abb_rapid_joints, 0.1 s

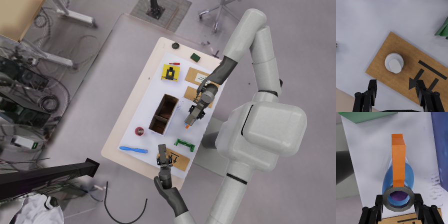R joints 127 33 -127 -132 109 44 -4, 242 -36 204, 3 28 -96, 99 -15 -1, 43. L joints -66 87 95 -121 -48 41 -25, 302 267 77, 18 -29 -94, -85 -52 0, 55. Camera 313 192 1240, 8 -17 -98, -91 -42 0
T_ROB_R: MoveAbsJ [127.2,32.9,-127.3,-131.6,109.2,43.8,-3.6], vmax, fine, tool0;
T_ROB_R: g_MoveTo 42.8;
T_ROB_L: MoveAbsJ [-65.7,86.6,95.3,-121.4,-47.6,40.9,-24.7], vmax, fine, tool0;
T_ROB_L: g_MoveTo 54.9;

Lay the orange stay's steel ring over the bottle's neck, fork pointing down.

T_ROB_R: MoveAbsJ [125.1,32.9,-126.0,-131.3,109.3,44.7,-5.0], vmax, fine, tool0;
T_ROB_R: g_MoveTo 0.0;
T_ROB_L: g_MoveTo 55.9;
